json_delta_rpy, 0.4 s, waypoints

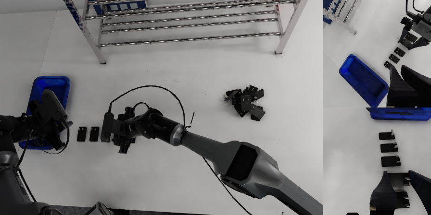R 272 292 25, 11 66 -75, 99 -7 8, 49. L 259 393 174, 43 -19 -88, -78 -57 -26, 18. Camera 22 20 823, 39 14 -91, 4 -99 -14

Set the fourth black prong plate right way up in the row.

{"right": {"position": {"x": -1.0, "y": -0.1, "z": -1.9}, "rotation": {"roll": -0.6, "pitch": -0.1, "yaw": 0.3}, "grip": 0.44}, "left": {"grip": 0.20}}
